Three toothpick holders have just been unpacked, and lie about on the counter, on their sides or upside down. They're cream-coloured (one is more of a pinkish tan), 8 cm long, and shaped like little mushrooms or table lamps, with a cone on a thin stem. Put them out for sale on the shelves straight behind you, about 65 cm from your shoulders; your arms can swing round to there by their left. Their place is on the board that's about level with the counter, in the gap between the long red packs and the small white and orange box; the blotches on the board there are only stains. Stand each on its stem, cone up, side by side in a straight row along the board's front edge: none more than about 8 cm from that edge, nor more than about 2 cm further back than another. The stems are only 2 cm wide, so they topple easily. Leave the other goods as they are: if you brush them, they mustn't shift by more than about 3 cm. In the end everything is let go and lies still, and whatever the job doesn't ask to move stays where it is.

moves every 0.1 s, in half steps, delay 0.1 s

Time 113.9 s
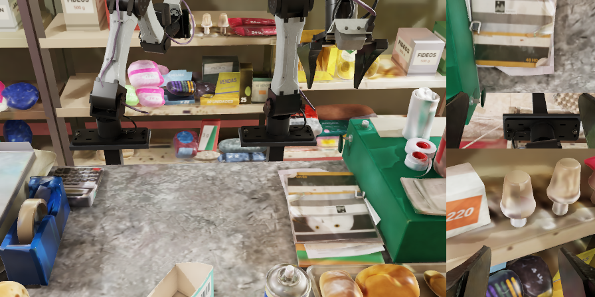C535 R463639650529493595596500471054 L552599439504589454400501495087

R500480478494508502500
R505510485491508501500
R506506487493508500500
R507494488497508499500
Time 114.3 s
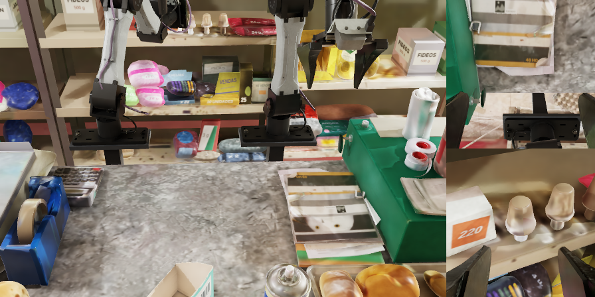C535 R462634648530494595595500470054 L552599439504589454400501495087

R505488489499508498500
R503484491502506499500
R500478493
R499474496
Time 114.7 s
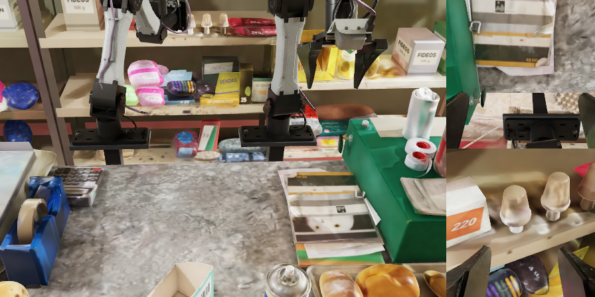C535 R463636647532497595595500467054 L552599439504589454400501495087

R499476498
R500486500
R500496500
hold
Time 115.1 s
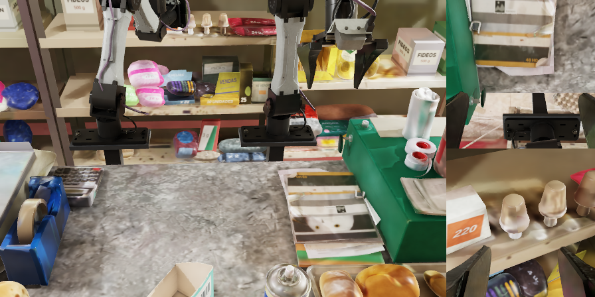C535 R463633646533495594594500467054 L552599439504589454400501495087

hold
hold
hold
hold
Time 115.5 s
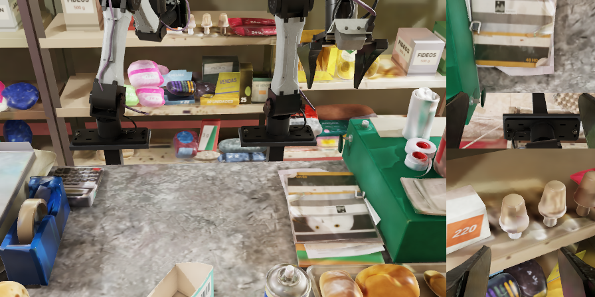C535 R463633646533495594594500467054 L552599439504589454400501495087

hold
hold
hold
hold
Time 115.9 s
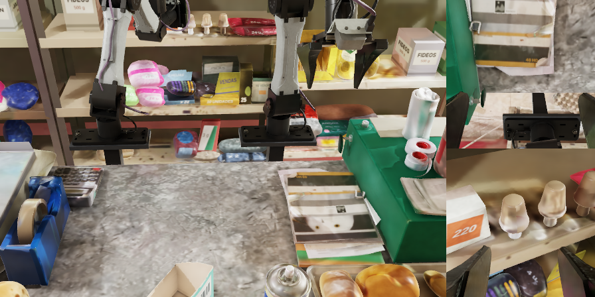C535 R463633646533495594594500467054 L552599439504589454400501495087

hold
hold
hold
hold
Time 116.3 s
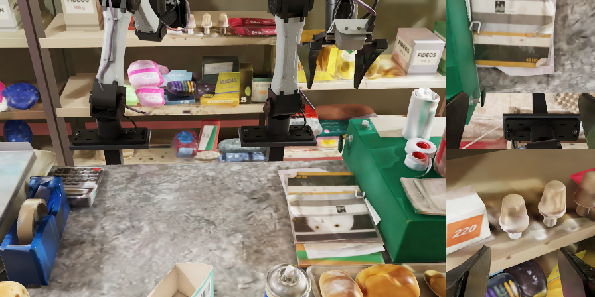C535 R463633646533495594594500467054 L552599439504589454400501495087

done
